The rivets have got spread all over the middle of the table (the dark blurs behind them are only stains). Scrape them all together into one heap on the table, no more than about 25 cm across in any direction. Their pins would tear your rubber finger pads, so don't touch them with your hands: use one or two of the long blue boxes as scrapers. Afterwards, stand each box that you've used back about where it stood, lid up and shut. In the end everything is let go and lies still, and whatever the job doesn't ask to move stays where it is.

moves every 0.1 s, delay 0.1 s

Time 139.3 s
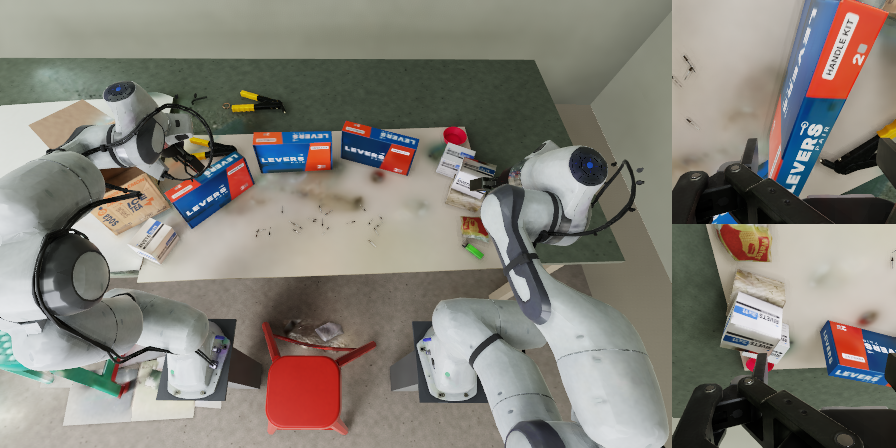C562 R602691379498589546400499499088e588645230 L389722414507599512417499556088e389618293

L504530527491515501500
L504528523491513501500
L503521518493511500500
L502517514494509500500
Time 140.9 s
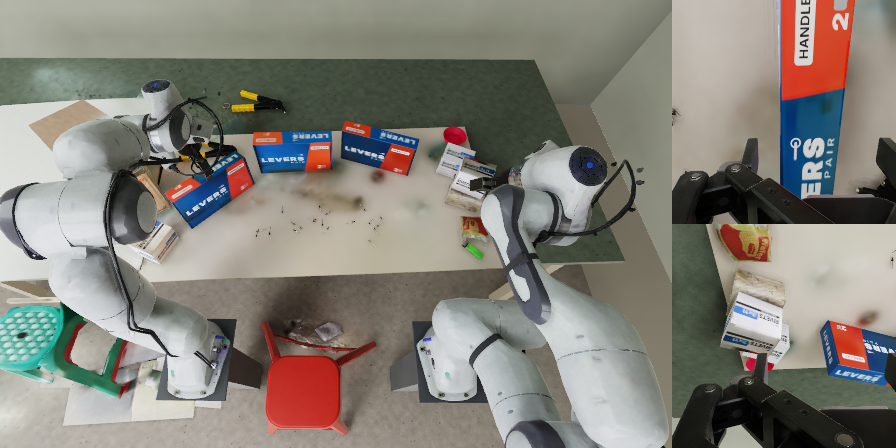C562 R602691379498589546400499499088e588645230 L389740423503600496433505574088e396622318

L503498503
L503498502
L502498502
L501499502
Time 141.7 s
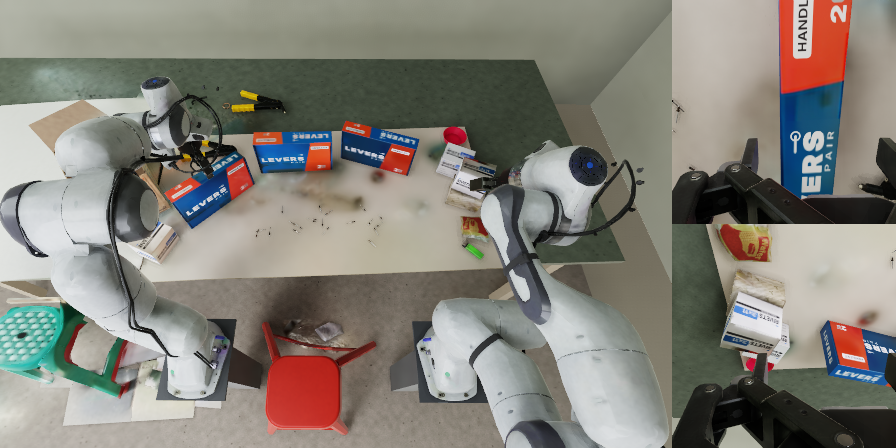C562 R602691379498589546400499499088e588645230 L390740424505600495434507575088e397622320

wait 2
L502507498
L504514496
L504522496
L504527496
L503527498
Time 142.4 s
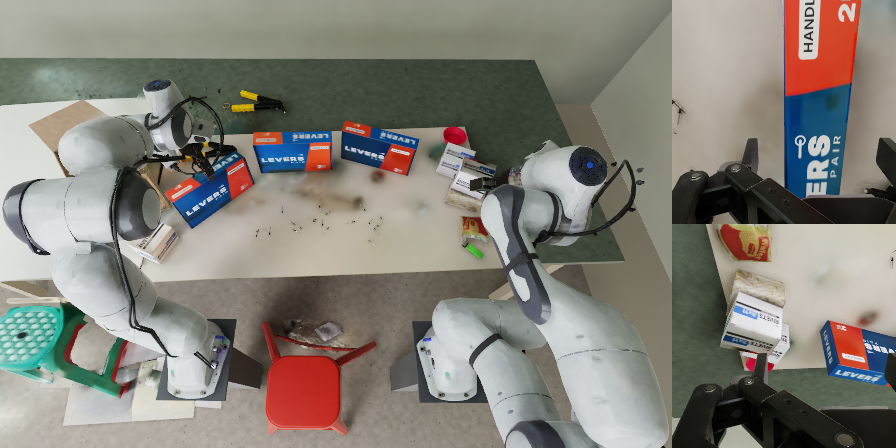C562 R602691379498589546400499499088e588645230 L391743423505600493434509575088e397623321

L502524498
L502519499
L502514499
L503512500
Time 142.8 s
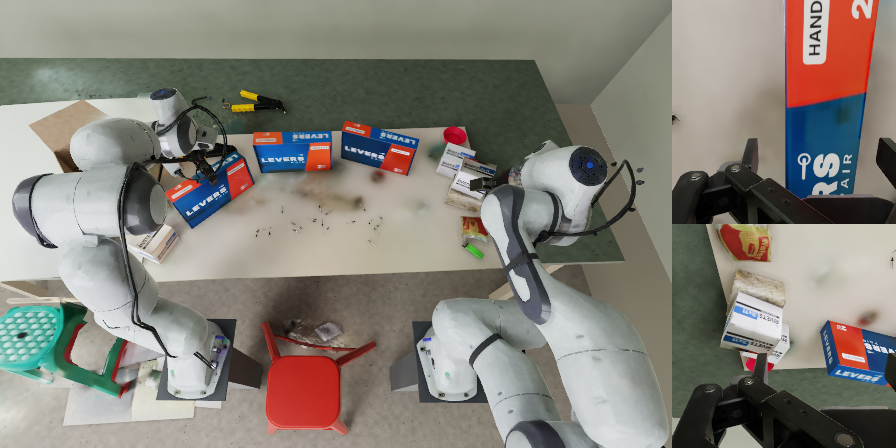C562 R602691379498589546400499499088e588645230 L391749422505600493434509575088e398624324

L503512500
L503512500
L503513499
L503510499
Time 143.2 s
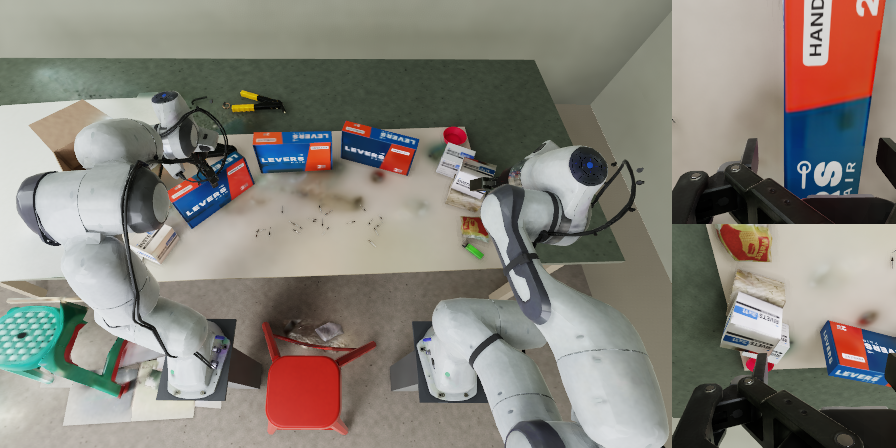C562 R602691379498589546400499499088e588645230 L391752422505600493434509574088e399624325

L503507499
L502505500
L502503500
L502503499
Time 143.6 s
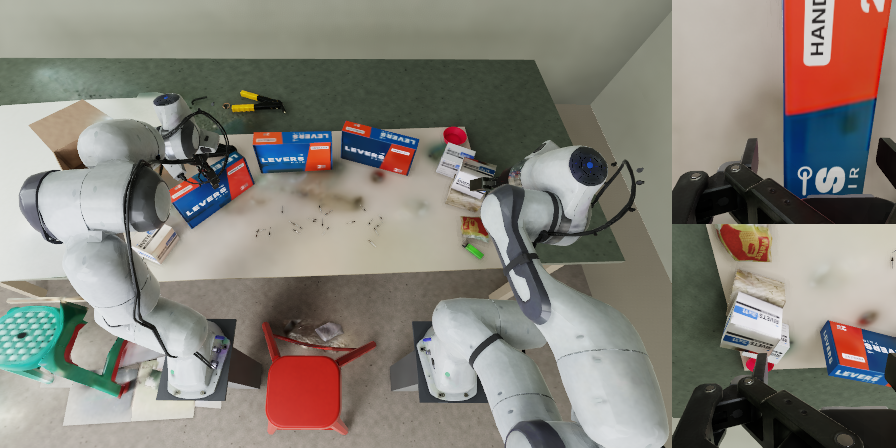C562 R602691379498589546400499499088e588645230 L391753423505600494434508575088e399625326

L501501498
hold
L499498499
L499497499
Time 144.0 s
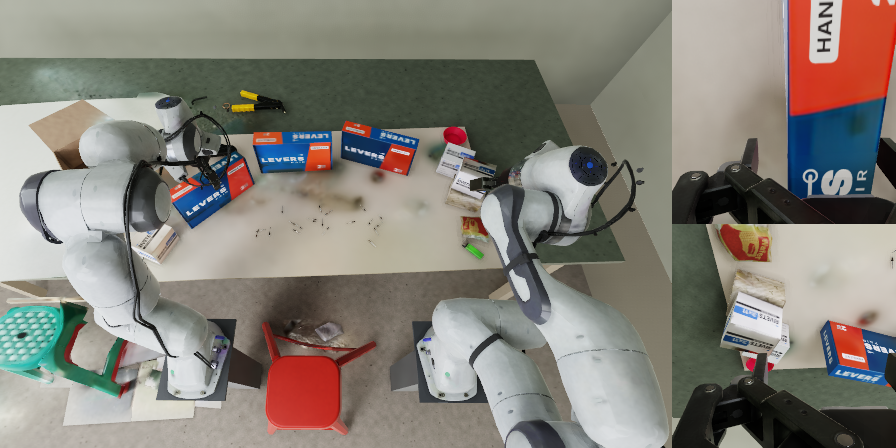C562 R602691379498589546400499499088e588645230 L392754422505600495434507575088e399625326

L499497499
L500497499
L501497499
L501497499
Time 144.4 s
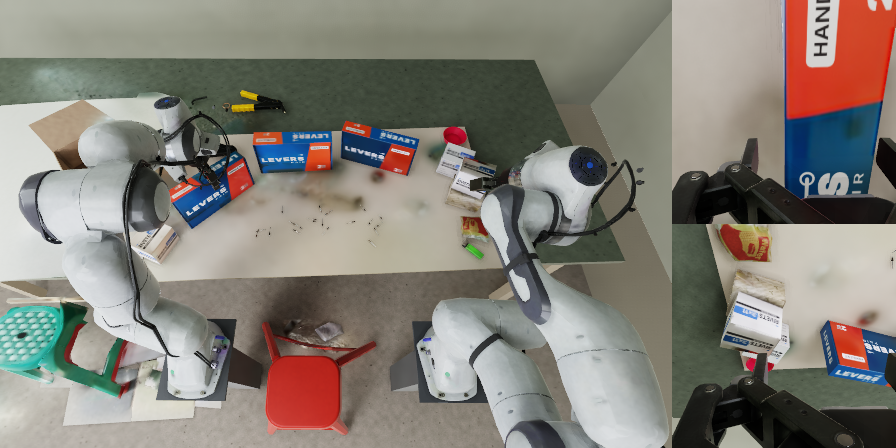C562 R602691379498589546400499499088e588645230 L391754422505600495434507575088e399625326

L501498499
L500499498
L500500498
hold
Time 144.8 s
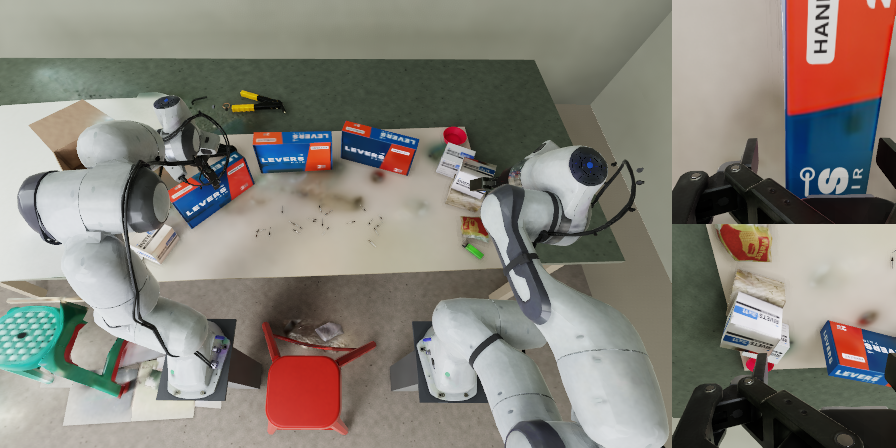C562 R602691379498589546400499499088e588645230 L392754423505600495434507575088e399625325

hold
hold
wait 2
L500500499500500500460
L501501499500500500460
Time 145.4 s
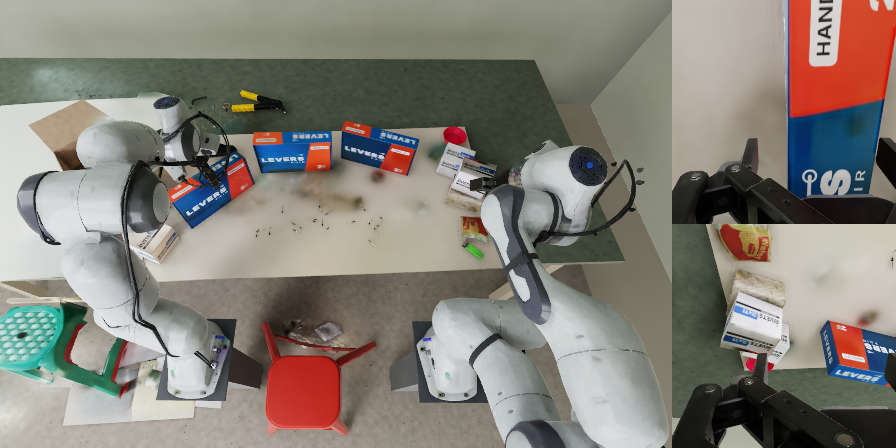C562 R602691379498589546400499499088e588645230 L392754422505600495434507575088e399624325

L501503498500499500460
L502504498500500500460
L503504497500499500460
L504505495500498501460
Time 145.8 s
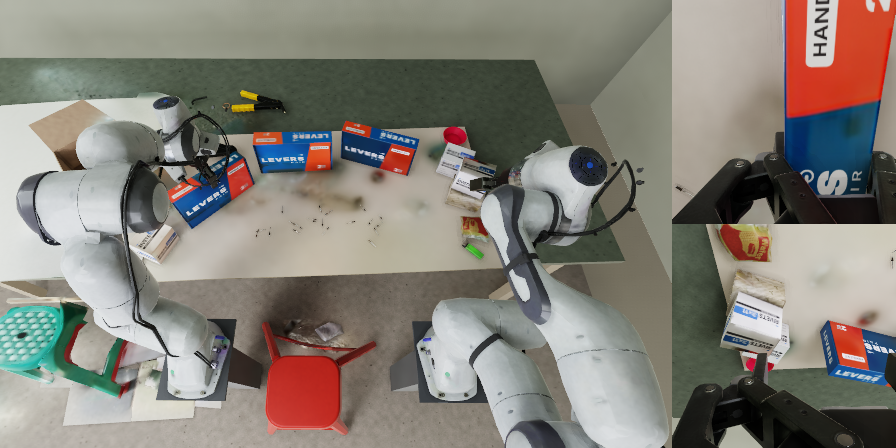C562 R602691379498589546400499499088e588645230 L391754422505600496434507575049e399624325

L509504489501494502460
L513505483502491503460
L519506475503485505490
L524507468505481508490
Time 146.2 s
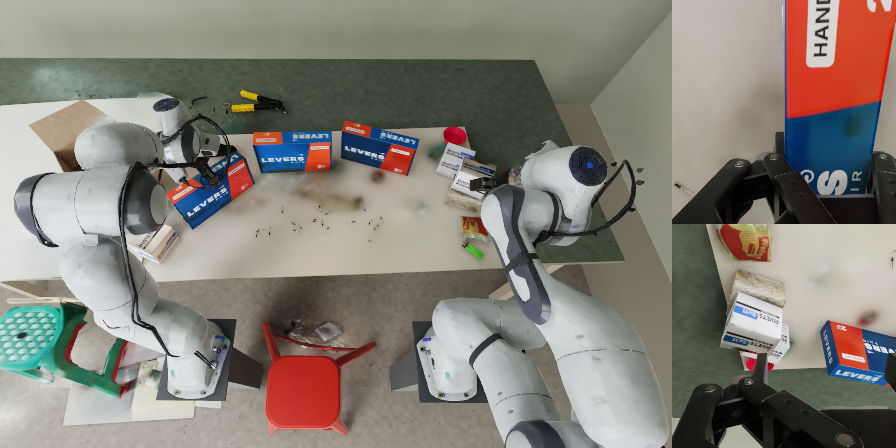C562 R602691379498589546400499499088e588645230 L393754421504600498430504571050e398623322

L528507464506477510490
L530503462506475511490
L530505463505474510490
L528506465505474510490
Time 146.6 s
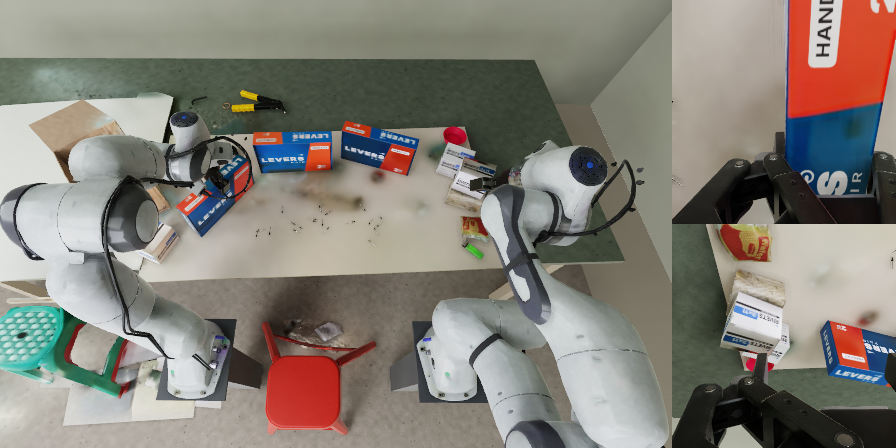C562 R602691379498589546400499499088e588645230 L401754413494600505416492554050e398621315

L526507469503474509490
L526506471502473507490
L527508473500472505490
L529506474499471504490
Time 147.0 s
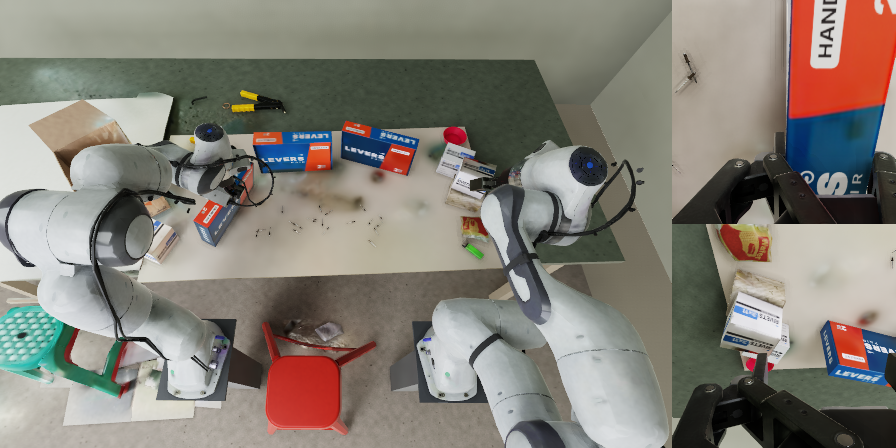C562 R602691379498589546400499499088e588645230 L409754408487599507407485534050e398620311

L535506477498475503490
L541505481498480503490
L548503485498487502490
L553502489498491502490
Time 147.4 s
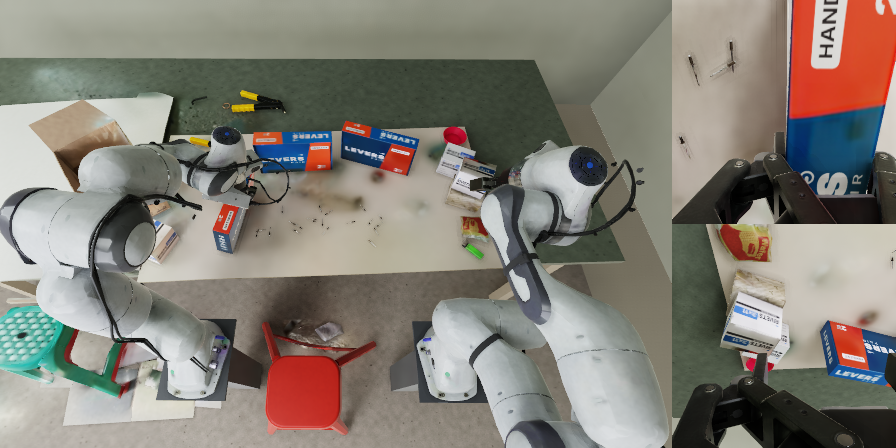C562 R602691379498589546400499499088e588645230 L417754404484599504402483514050e400620310

L558502493498495501490
L559504497499496501490
L559506502499497500490
L559507505499497500490
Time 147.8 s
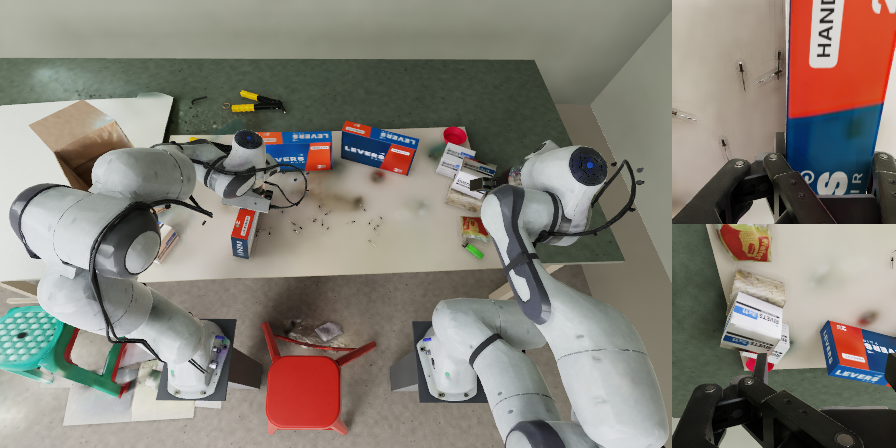C562 R602691379498589546400499499088e588645230 L432754399483598503402483511050e403620311

L560509506499497500490
L562510507500497500490
L564512506500497500490
L567511506500497500490
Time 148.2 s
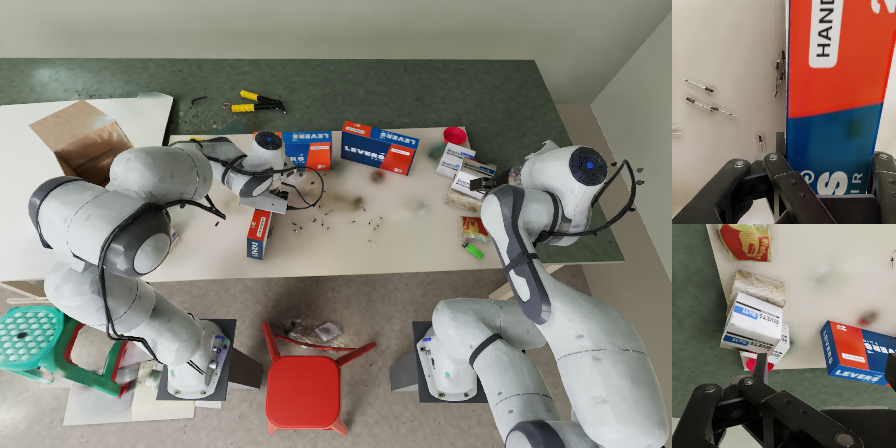C562 R602691379498589546400499499088e588645230 L443754399482598503402482511050e407621313

L569511505499497499490
L570513505499497499490
L570513505499497499490
L570512504500497499490
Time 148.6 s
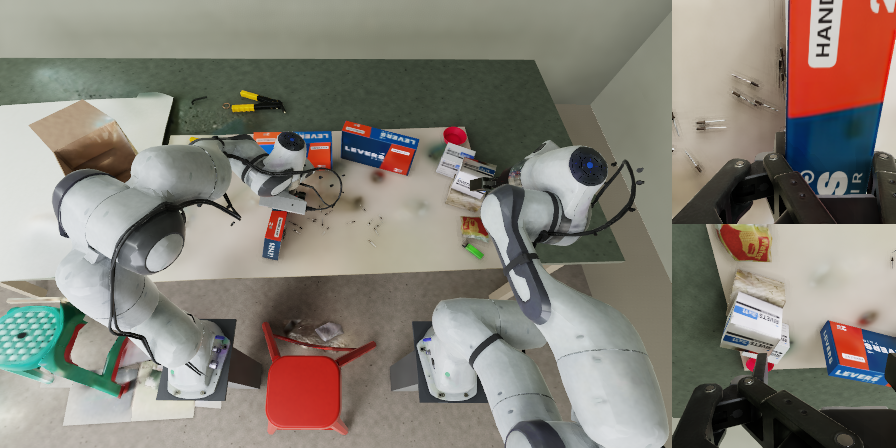C562 R602691379498589546400499499088e588645230 L458754399481598502402481511050e413623317

L571512504500497499490
L572512503500497498490
L572513503500496498490
L571515504500496498490
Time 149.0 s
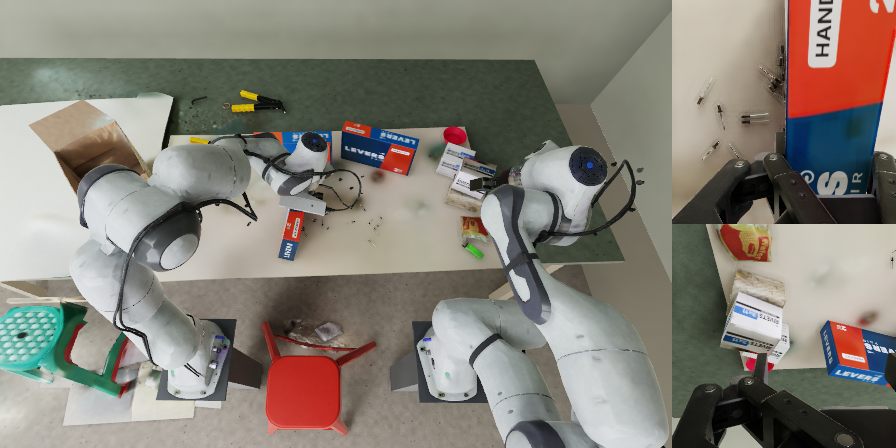C562 R602691379498589546400499499088e588645230 L472754398481598503402481512050e419626320

L571516504500496498490
L572516503500497498490
L573518503500497498490
L574518502500497498490
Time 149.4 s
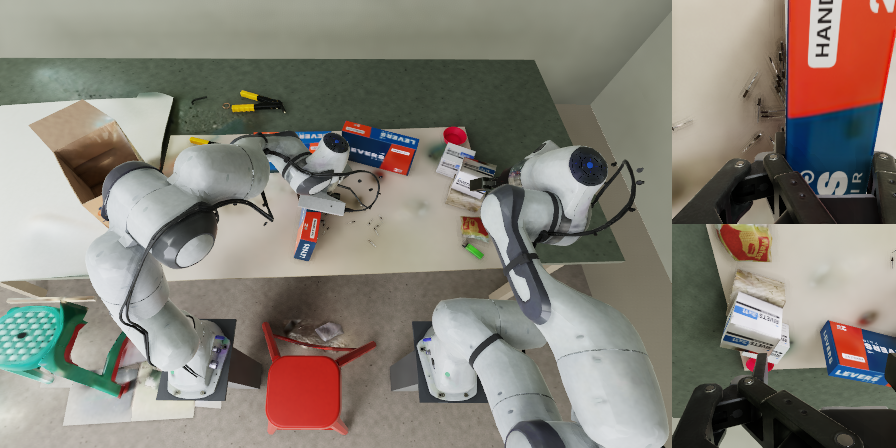C562 R602691379498589546400499499088e588645230 L484754398481598503403481511050e424629323

L575519502500496498490
L576519502499496498490
L576519501499497498490
L577519501500497498490
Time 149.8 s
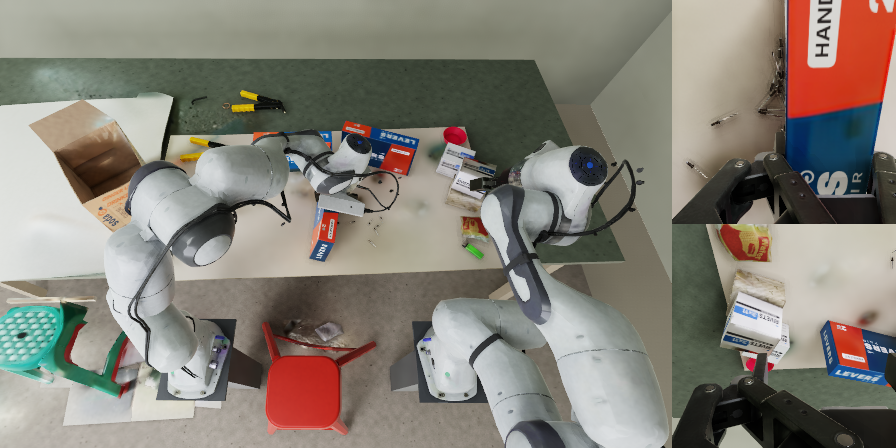C562 R602691379498589546400499499088e588645230 L497754398480598502403480511050e431634326

L577520501500497497490
L577522501500496497490
L576524500500496497490
L574523500500496497490
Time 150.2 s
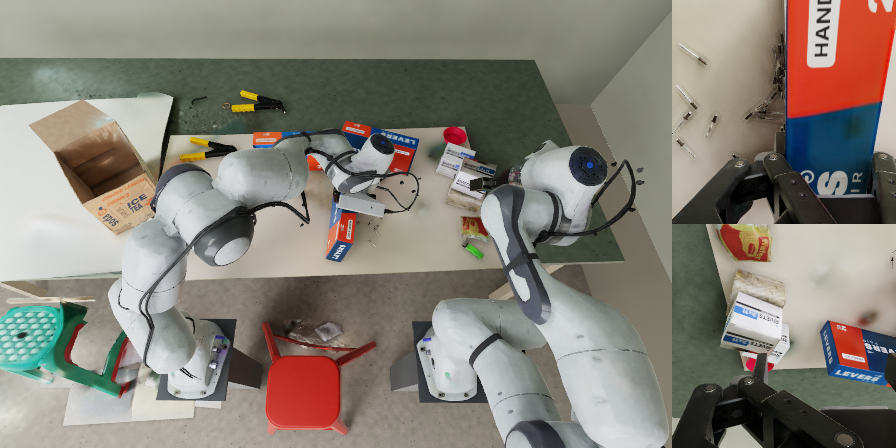C562 R602691379498589546400499499088e588645230 L512754397480598502403480511050e438640329

L563522501500497497490
L560524500500497492490
L556523500499497489490
L553523500499496487490
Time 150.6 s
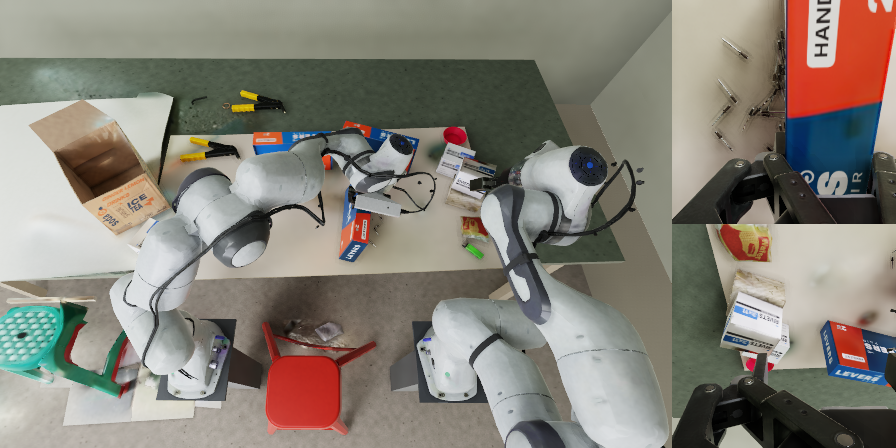C562 R602691379498589546400499499088e588645230 L523754397481598502403481512050e444646331

L548522500499496488490
L547522500499497487490
L544522500499497487490
L543522500499498487490
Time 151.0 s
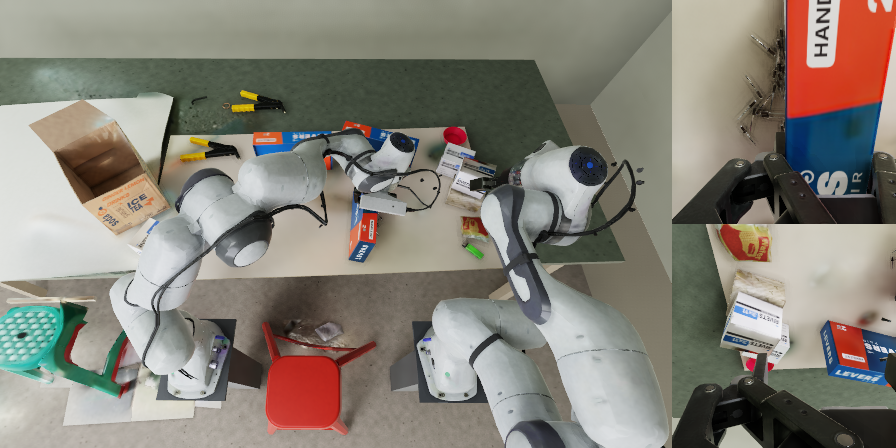C562 R602691379498589546400499499088e588645230 L529754397488599501401488510050e445647332

L540521499499498488490
L536521499499498490490
L535518499499499491490
L538520498499499491490e513520508
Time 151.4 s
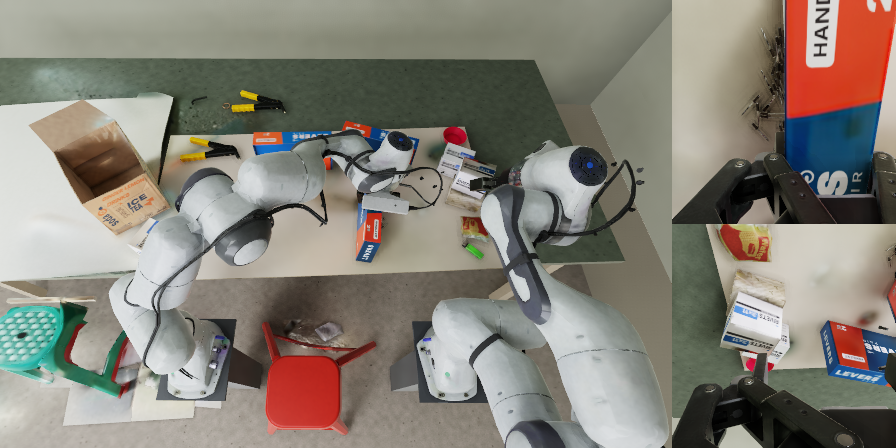C562 R602691379498589546400499499088e588645230 L532754398492600501401492510049e445647332

L538518498499499491490
L533518499499499493490
L529519499499499494490
L528521499499499495490
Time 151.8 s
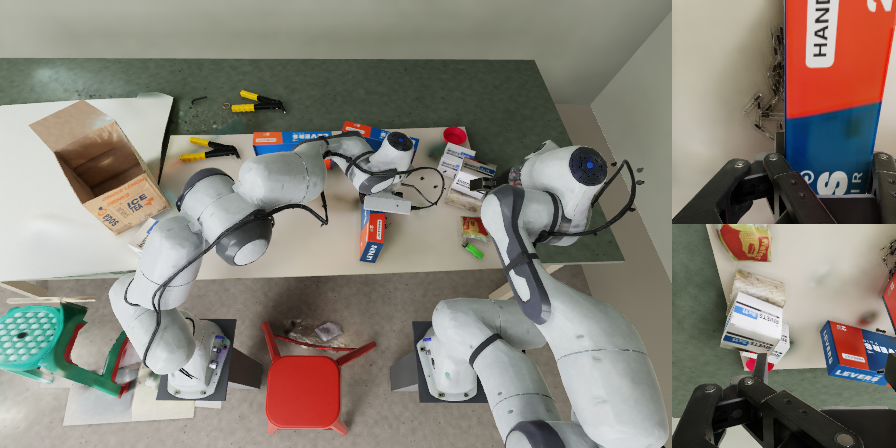C562 R602691379498589546400499499088e588645230 L535754397495600501401495510050e445648332

L527519499499499495490
L500500500500500500490
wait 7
L497497500499500497490
L494494500499500495490
L482487500499501495490
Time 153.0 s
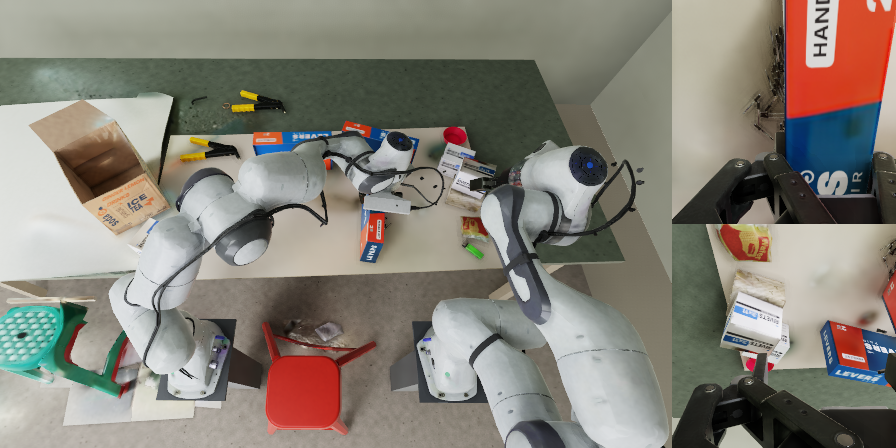C562 R602691379498589546400499499088e588645230 L534754397496600501401496510049e444646332

L472480501499502496490
L459478501500504498490
L451477501500504499490
L450477500501505499490
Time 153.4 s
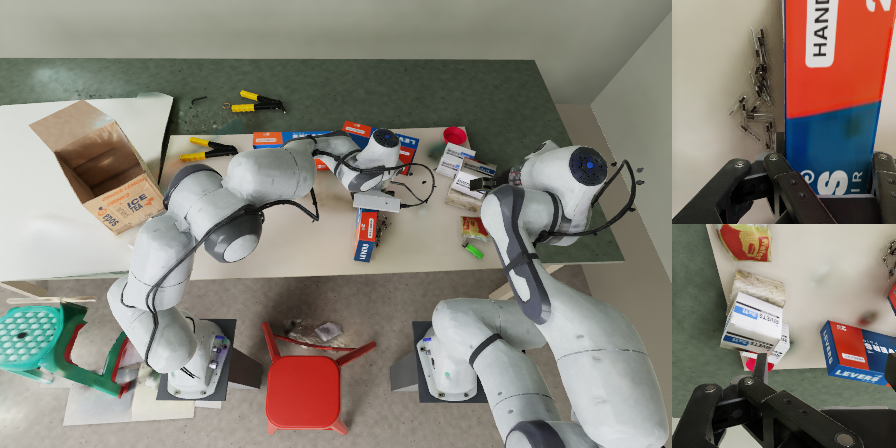C562 R602691379498589546400499499088e588645230 L527754398498600500401498513049e439643332

L450478498501505498490
L451480497501506498490
L451482497501506498490
L464482498501505498490
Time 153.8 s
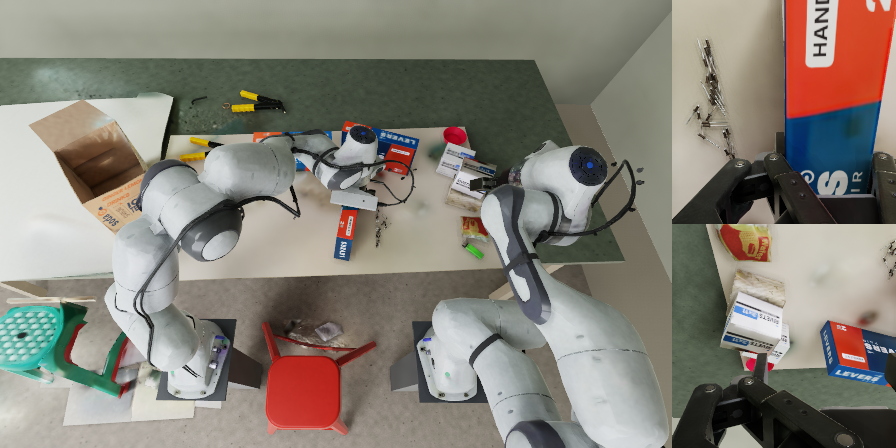C562 R602691379498589546400499499088e588645230 L511752399498600499402498518049e431635329

L465482499502505497490
L464482500502506497490
L459482501502507497490
L467482501502505498490
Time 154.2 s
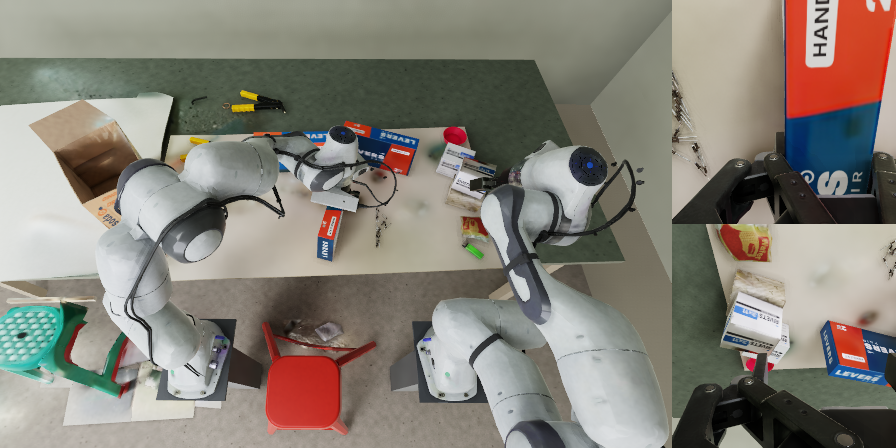C562 R602691379498589546400499499088e588645230 L499752398498600498403498525049e425631326

L464481502502505498490
L463481502502506498490
L459481503502507497490
L467481504503505497490
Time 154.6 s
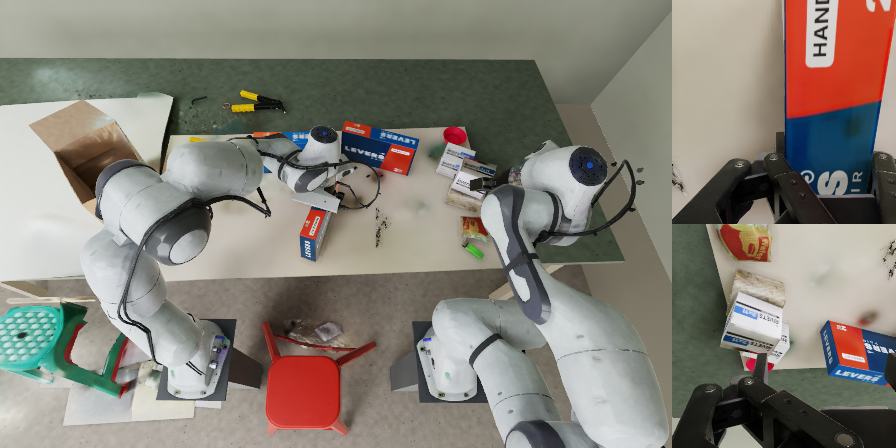C562 R602691379498589546400499499088e588645230 L486753398498600498405499532049e419627322

L464481505503506498490
L462481505503507498490
L458481505503508498490
L467481505503505497490
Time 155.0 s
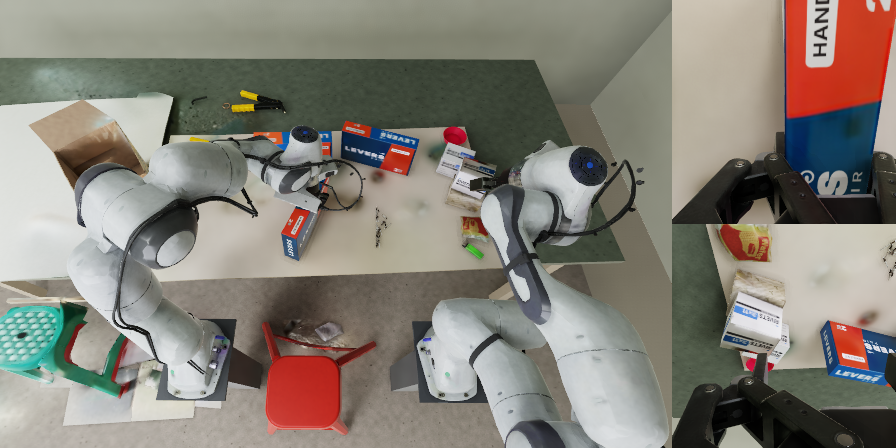C562 R602691379498589546400499499088e588645230 L476753398498600498408499538049e415625320

L465480505503506497490
L464480506503507497490
L460480507503508497490
L468480507503506498490
